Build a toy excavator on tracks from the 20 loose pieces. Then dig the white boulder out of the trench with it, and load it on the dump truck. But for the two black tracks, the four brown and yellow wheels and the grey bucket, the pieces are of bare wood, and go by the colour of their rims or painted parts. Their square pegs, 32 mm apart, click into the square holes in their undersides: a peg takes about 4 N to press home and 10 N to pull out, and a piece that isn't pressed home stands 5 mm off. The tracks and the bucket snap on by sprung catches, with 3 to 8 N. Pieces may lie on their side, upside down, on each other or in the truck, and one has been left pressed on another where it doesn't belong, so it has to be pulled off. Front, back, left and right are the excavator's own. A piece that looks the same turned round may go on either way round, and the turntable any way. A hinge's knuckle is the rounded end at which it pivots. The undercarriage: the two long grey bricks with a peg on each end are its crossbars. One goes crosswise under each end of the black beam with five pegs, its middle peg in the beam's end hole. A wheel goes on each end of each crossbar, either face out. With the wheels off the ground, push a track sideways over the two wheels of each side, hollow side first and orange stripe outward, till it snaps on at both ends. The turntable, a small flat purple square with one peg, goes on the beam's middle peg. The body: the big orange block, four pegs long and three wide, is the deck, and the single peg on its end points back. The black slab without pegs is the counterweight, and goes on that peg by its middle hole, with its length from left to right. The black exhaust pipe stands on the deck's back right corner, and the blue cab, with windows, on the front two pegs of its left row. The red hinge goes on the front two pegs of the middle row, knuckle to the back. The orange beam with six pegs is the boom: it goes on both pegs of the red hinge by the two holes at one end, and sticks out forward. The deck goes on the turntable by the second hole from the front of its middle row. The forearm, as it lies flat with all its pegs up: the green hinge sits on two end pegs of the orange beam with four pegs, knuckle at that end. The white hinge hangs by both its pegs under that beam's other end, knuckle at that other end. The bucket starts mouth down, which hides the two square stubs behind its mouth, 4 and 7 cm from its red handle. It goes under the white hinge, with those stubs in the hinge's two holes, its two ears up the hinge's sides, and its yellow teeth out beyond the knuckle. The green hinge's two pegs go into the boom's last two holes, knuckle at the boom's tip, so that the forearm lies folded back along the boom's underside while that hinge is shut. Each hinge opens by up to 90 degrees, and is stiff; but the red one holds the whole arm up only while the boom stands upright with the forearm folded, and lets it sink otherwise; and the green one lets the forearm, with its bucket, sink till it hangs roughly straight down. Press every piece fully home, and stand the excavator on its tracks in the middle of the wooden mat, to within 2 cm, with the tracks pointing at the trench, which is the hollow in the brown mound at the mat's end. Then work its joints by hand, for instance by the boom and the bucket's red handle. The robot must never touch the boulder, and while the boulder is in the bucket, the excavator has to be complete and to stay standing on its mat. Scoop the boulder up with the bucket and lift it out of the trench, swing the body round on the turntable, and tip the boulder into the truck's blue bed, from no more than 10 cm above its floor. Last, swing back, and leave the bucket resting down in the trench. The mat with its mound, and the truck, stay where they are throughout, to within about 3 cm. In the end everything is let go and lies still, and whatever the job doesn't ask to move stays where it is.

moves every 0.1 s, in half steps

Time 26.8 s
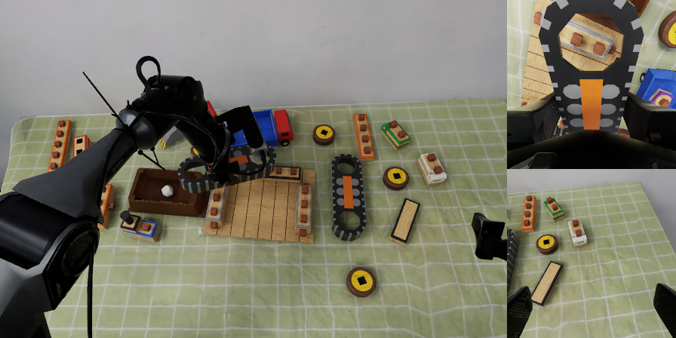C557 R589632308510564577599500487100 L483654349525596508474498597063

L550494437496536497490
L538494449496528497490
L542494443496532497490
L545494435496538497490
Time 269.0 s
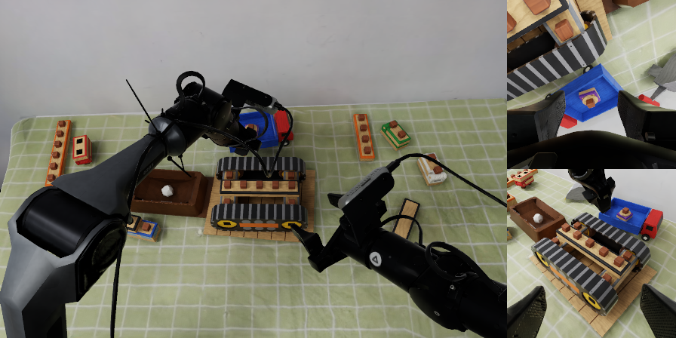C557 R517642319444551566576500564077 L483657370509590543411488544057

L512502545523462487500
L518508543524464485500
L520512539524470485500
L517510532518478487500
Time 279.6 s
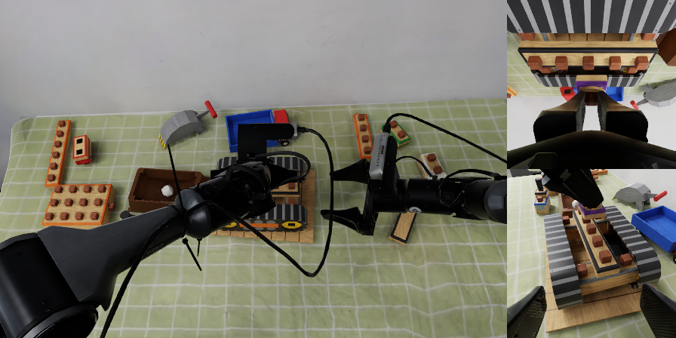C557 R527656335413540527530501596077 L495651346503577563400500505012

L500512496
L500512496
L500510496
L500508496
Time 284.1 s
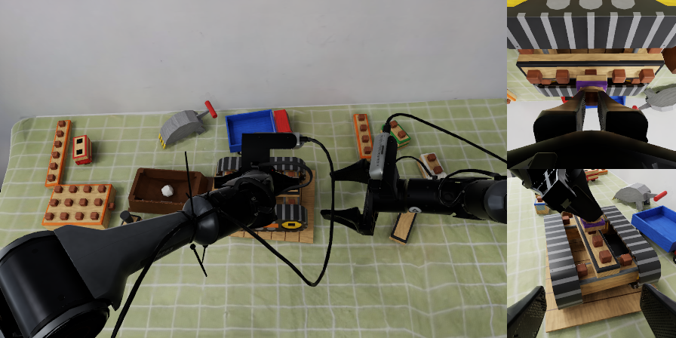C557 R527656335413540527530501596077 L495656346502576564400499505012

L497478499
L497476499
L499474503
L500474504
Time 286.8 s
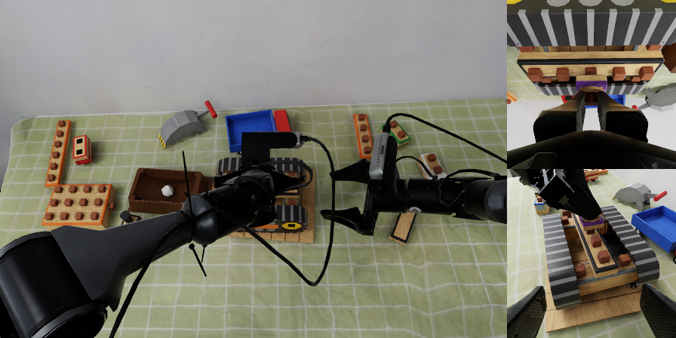C557 R527656335413540527530501596077 L495655346502577564400499505012

L498504496
L498512496
L499514498
L499514498
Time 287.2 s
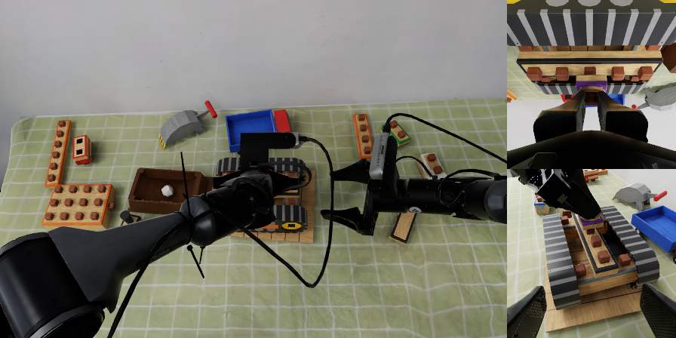C557 R527656335413540527530501596077 L495655345503576565400499505012

L501514497
L501516497
L499514498
L499514498
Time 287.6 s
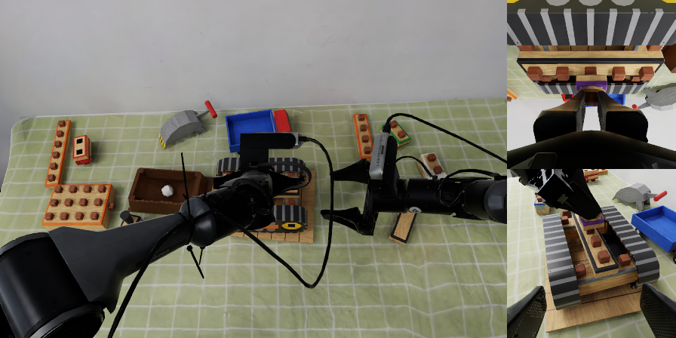C557 R527656335413540527530501596077 L495655346503576565400500505012

L498516496
L498514496
L499512498
L500510500
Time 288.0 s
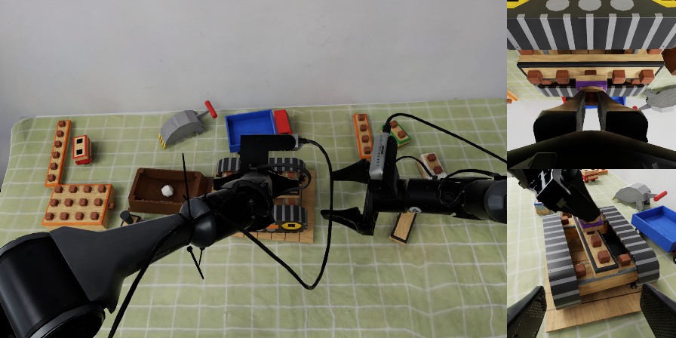C557 R527656335413540527530501596077 L495656345504576565400500506012

L500508500
L499506498
L499506498
L500504500
hold
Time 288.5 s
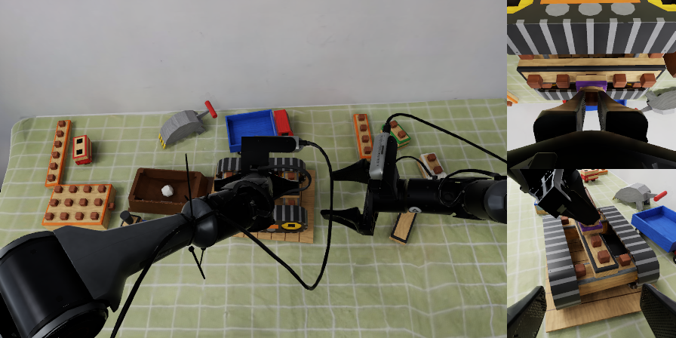C557 R527656335413540527530501596077 L495657345503577564400499506012

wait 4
L499504498
L499512498496498500490
L494532492492498502490
L489550485487496506490
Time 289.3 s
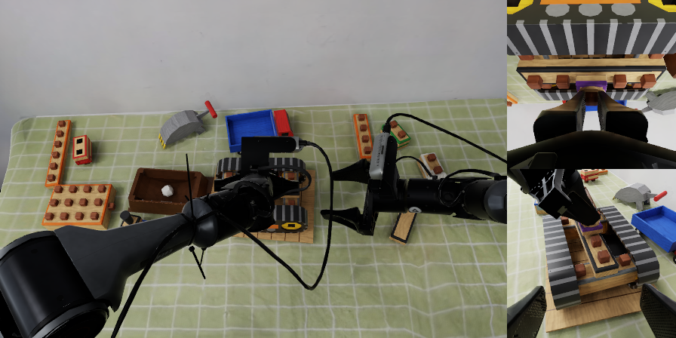C557 R527656335413540527530501596077 L495658345503577564400499506012

L482568480485496509490
L474584472482494513490
L478574473483494510490
L477570473483496510490
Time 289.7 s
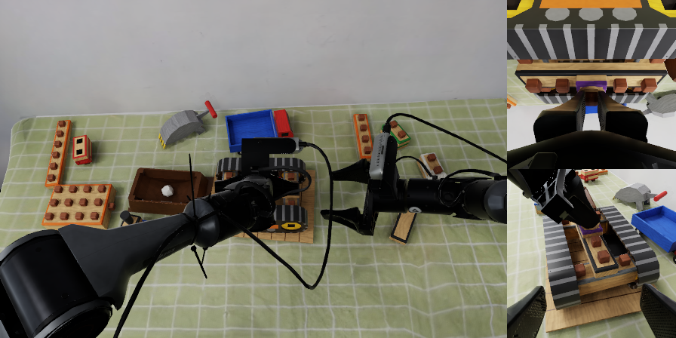C557 R527656335413540527530501596077 L495659345503577564400500505012

L477570473484496512490
L477570475484496512490
L489536485492498506490
L499504498500500500490
L501496502500502500490
L501486502500500500490
L501488502
L503490501
L501492502
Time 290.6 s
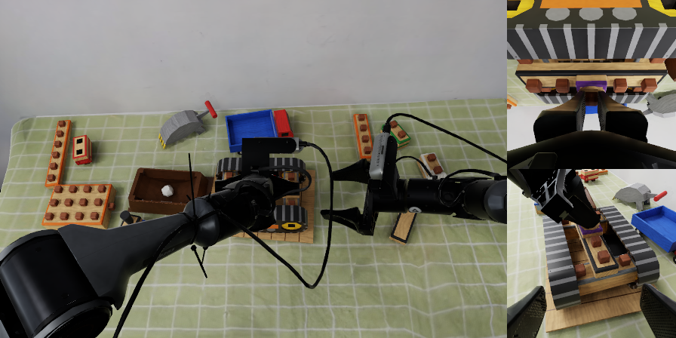C557 R527656335413540527530501596077 L495659345503577563400499506012

L501490502
L501490502
L501490502
L501492502
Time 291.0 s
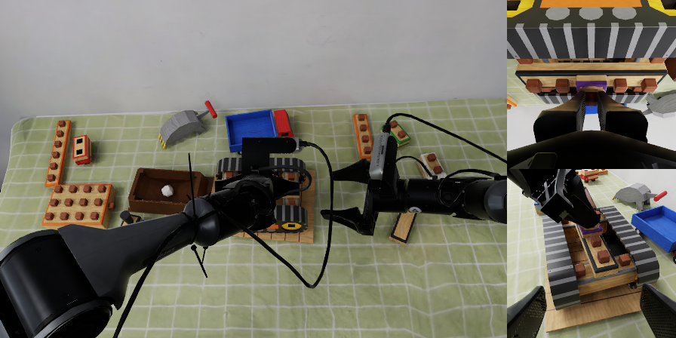C557 R527656335413540527530501596077 L495659345503578563400499506012

L501492502
L501492502
L501494502
L501494502
L501494502
L501494502
L501496502
L501496502
L503496501
L502496499
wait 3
L501500502
L501504502
L500504500502490499490
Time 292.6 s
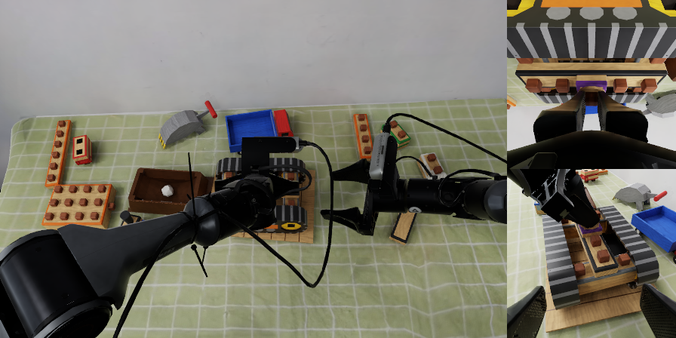C557 R527656335413540527530501596077 L495658345502578563400499504012

L500504500502480499490
L498504501500466500490
L500504500500460500490
L499504498500458500490
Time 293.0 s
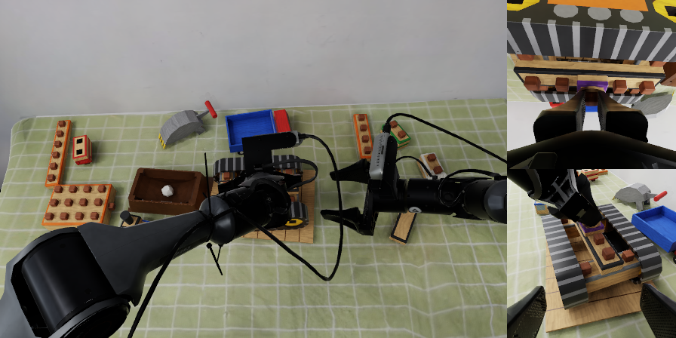C557 R527656335413540527530501596077 L495658346491577563401499487012

L498504496500458500490
L498504496498466501490
L498506496498476501490
L498506496498486501516
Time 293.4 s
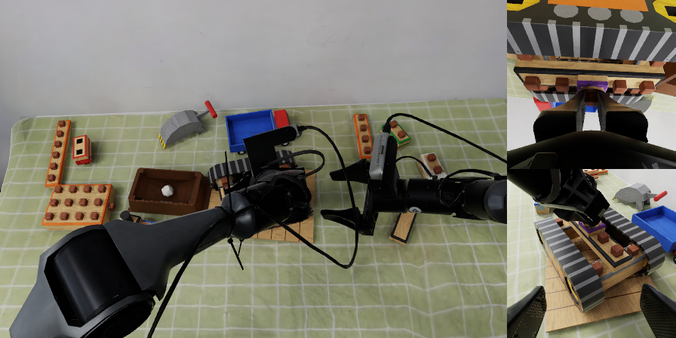C557 R527656335413540527530501596077 L494658346480577560405499470014

L500506496500494500516
L502506495500498500512
L501514493
L498518492
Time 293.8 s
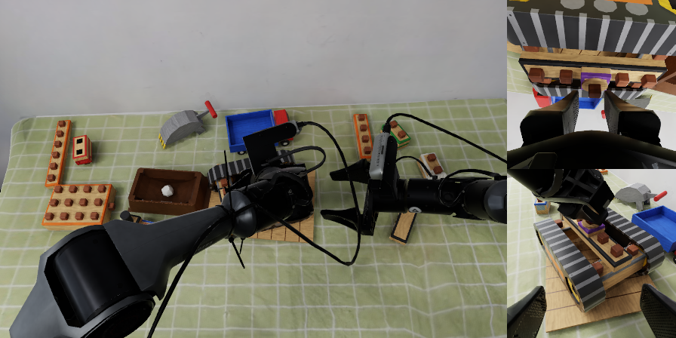C557 R527656335413540527530501596077 L495656346480577561405501468027

L498516492
L497516495
L496514495
L496512497
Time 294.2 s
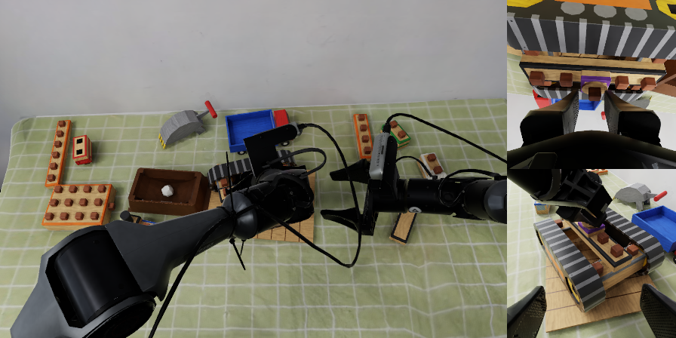C557 R527656335413540527530501596077 L495657346480577561405500468027

L497510499
L497506499
hold
hold
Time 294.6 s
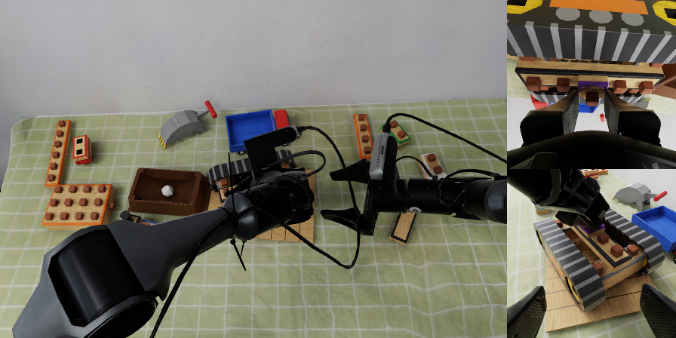C557 R527656335413540527530501596077 L494658345479577560405499468027

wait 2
L504486489
L508474479
L487462477495500503500
L466452483487498506500
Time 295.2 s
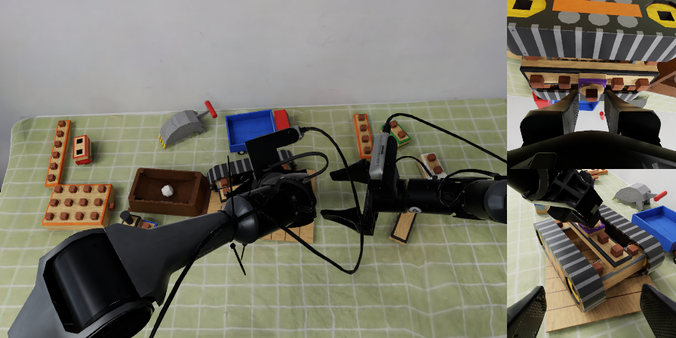C557 R527656335413540527530501596077 L494656343478577560405498469027

L438464500482500508500
L421480515478498510500
L416490524477498508500
L414498520476500509531
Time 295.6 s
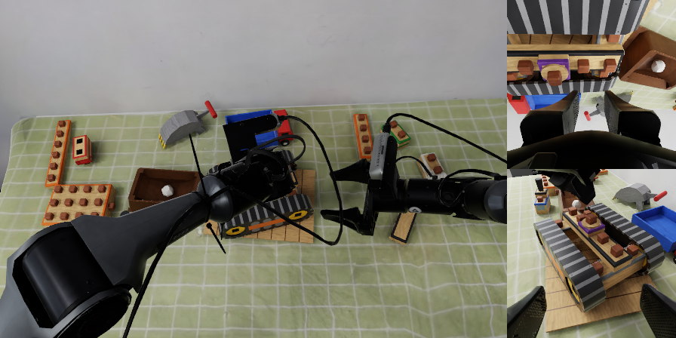C557 R527656335413540527530501596077 L483653346473582551406488469034

L414498518475502507531
L416498515476504505516
L415496511477504502500
L416496508476504500500
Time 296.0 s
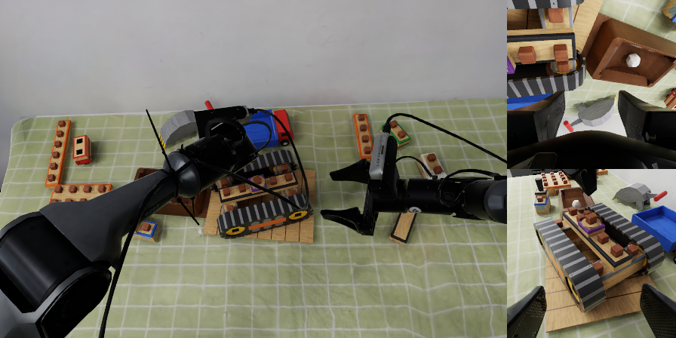C557 R527656335413540527530501596077 L468653349471587540406481473057

L419496507478506499500
L418498505477506498500
L417498501478508495500
L419498500478508495500
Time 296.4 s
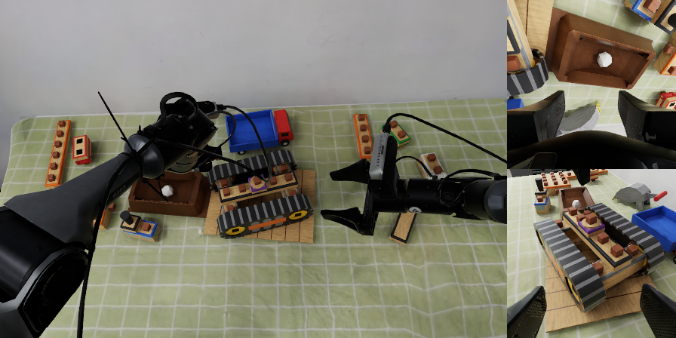C557 R527656335413540527530501596077 L454654351472591529405477478057

L420500498481510491500
L419500496482510491500
L422500494483510488500
L424502493485512487500
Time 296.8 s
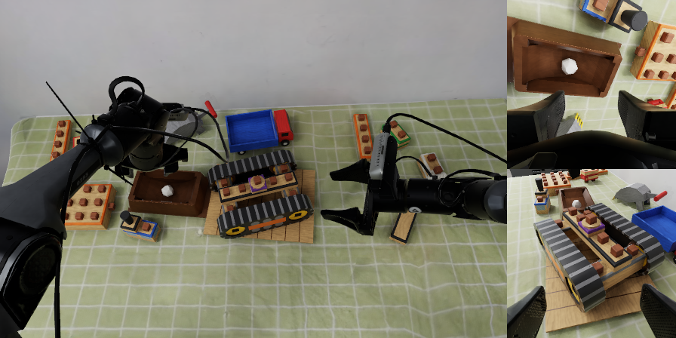C557 R527656335413540527530501596077 L439655349475595519404478485057

L424502493489512485500
L427502494491512485500
L427502494494512483500
L426504493498512481500
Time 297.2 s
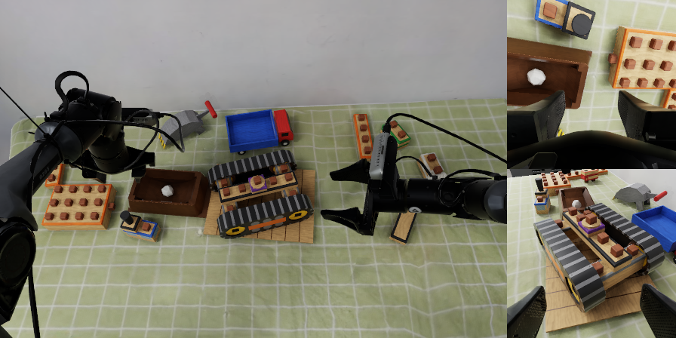C557 R527656335413540527530501596077 L425657347483598512402484492057

L428504492500512482500
L427504490503512483500
L429502489506512484500
L434500491507510486500
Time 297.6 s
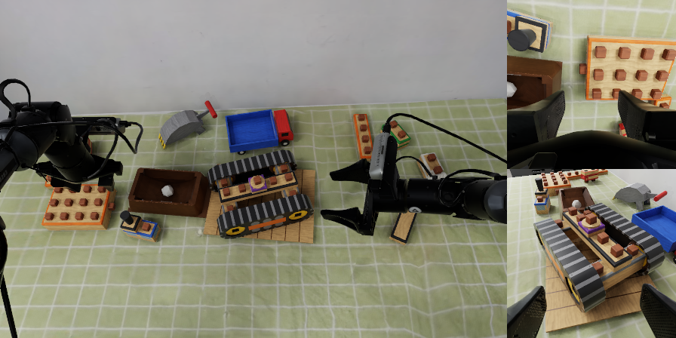C557 R527656335413540527530501596077 L412659344492599510400492498057

L456496496507508488500
L463494497509506491500
L468494497509504491500
L468492497510504493500
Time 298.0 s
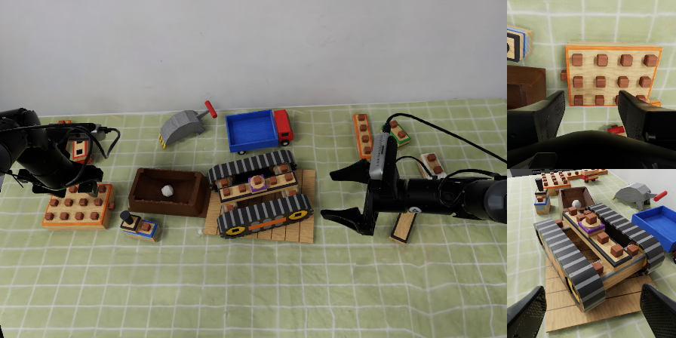C557 R527656335413540527530501596077 L406660342496599511400496500057

L471492500510504493500
L478492501509502496500
L484492503509502496500
L484492503509500496500
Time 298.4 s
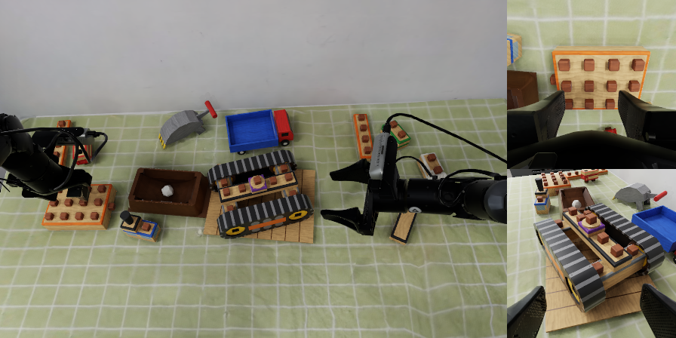C557 R527656335413540527530501596077 L401661341499599513400499502057

L484490503509500496500
L484490503509500496500
L486490504509502496500
L492490506507500497500
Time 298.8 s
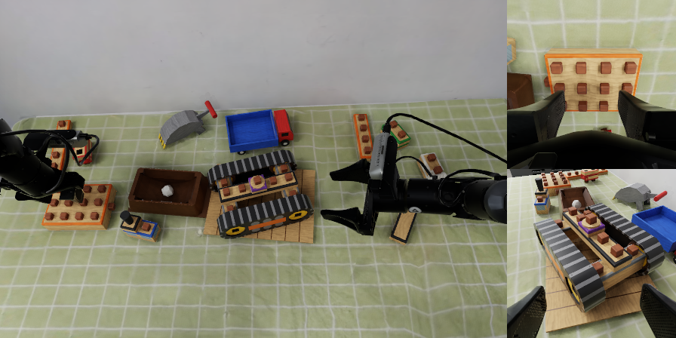C557 R527656335413540527530501596077 L399661340501599514400500503057

L497490508508500498500
L500490509508500498500
L500490509508498498500
L500488509506498499500
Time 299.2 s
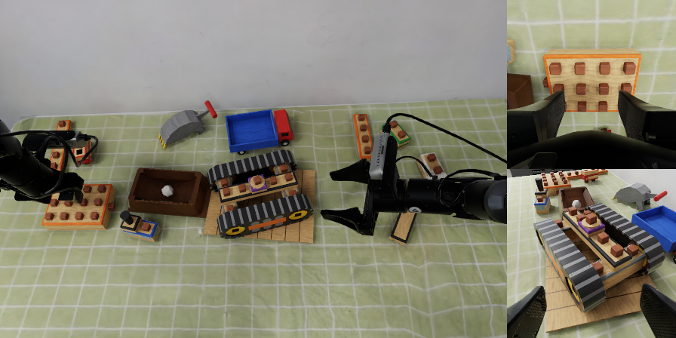C557 R527656335413540527530501596077 L398661340501599514400500503057

L500488509506498499500
L500490509
L499492507
L500496504
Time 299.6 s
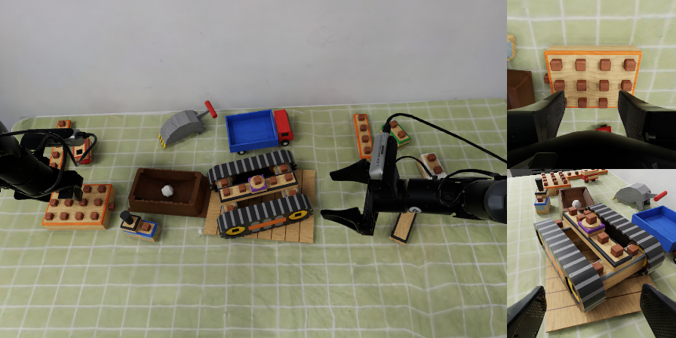C557 R527656335413540527530501596077 L398660340501599516400501503057

L499496503
hold
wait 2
L500514504
L501528506
